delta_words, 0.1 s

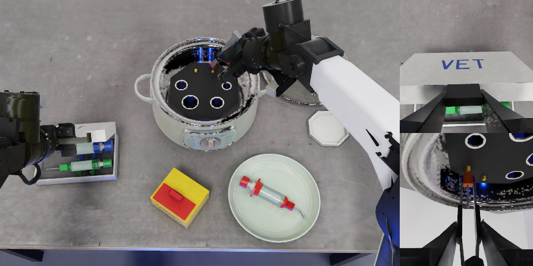R 51 567 491, -55 63 55, -71 0 -71, 24. L -281 617 316, -4 83 55, 100 0 7, 34. Camera 754, 0 88 47, 100 0 0

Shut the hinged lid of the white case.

R tipaway 0 close 2 L right 3 down 27 near 28 tipaway 6 tipleft 1 close 4
